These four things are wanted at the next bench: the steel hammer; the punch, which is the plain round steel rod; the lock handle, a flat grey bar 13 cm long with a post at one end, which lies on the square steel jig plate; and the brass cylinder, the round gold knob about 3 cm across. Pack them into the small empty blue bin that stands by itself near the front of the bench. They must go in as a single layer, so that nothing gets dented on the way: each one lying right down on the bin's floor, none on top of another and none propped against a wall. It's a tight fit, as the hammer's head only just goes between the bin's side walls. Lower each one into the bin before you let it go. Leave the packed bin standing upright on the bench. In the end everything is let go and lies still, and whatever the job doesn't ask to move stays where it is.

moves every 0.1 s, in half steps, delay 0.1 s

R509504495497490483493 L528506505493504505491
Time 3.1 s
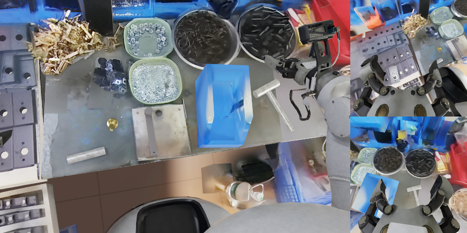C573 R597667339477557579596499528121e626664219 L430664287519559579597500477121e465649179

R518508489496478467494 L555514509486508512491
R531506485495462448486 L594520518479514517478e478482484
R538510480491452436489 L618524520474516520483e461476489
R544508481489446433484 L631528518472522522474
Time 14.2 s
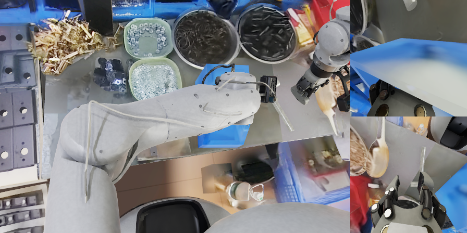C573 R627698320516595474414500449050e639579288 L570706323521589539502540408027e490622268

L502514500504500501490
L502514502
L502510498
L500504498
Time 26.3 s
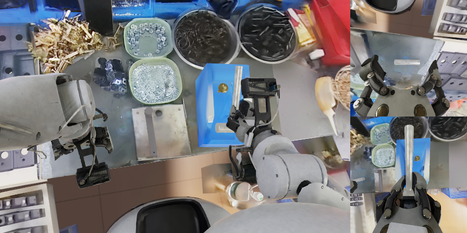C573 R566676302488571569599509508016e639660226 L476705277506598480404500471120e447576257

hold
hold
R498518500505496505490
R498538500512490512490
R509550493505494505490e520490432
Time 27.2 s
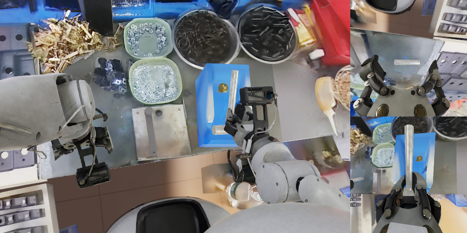C573 R566684303481566573598514513016e642658214 L476705277506598480404500471120e447576257

R508514499e470504448
R507516495497506495490
R503514496498508489490
R496512497500506488490e449510475
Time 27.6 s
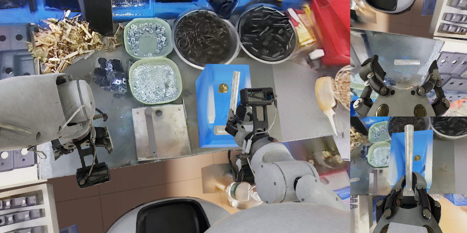C573 R567686303485567573599511511016e637659208 L476705277506598480404500471120e447576257

R494508497500506488490e439510463
R495518491495508493490
R495520495497506493490
R494526497499504492490e455500468
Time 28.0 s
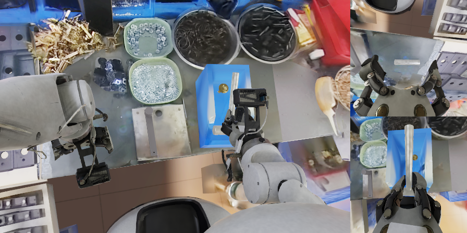C573 R567688303494567574600503506016e628661204 L476705277506598480404500471120e447576257

R492532497499504492490e448498461
R495544491496504497490
R497544493
R501528496e480494476
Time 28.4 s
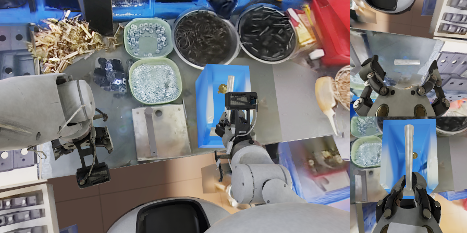C573 R566694303498567574600499504016e622660200 L476705277506598480404500471120e447576257

R501524496e476494474
R497526495
R497526493
R497520493498496500490
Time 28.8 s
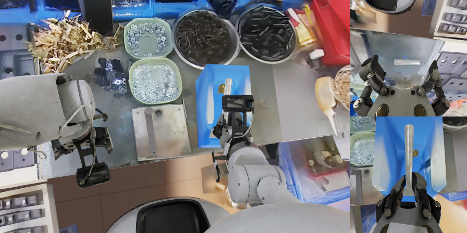C573 R566699303498567574600499504016e619660197 L476705277506598480404500471120e447576257

R499518494
R499516494498496500490e492494485
R499516494498496500490e491494482
R499516494500496500490
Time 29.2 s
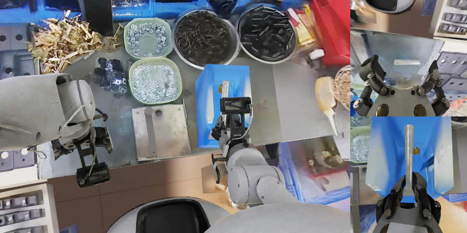C573 R566701302496567574600499506016e620659196 L476705277506598480404500471120e447576257

R499514494
R499512494
R497512495498496500490
R498510498
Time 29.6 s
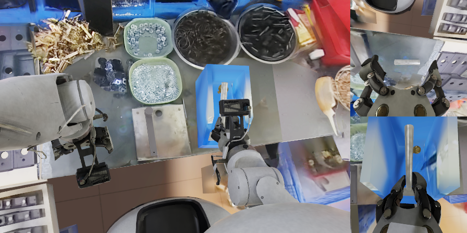C573 R566703302495567574600499508016e620659195 L476705277506598480404500471120e447576257

R500504498
hold
hold
L492500521
L487500542500502500500
